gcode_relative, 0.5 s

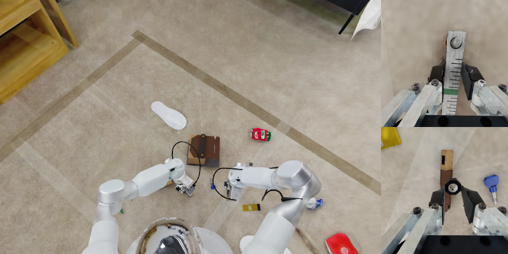R 373 -279 82, 0 1 -100, 17 99 1, 21. L 380 -37 14, -17 -19 -97, -73 68 0, 21. Camera 80 -30 1531, 43 -2 -90, -1 -100 2

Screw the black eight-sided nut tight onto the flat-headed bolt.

T1 G91 G1 X0.0 Y0.0 Z0.0 A0.0 B0.0 C0.0 S0.0
T2 G91 G1 X-0.4 Y0.6 Z2.5 A0.0 B0.0 C0.0 S18.9
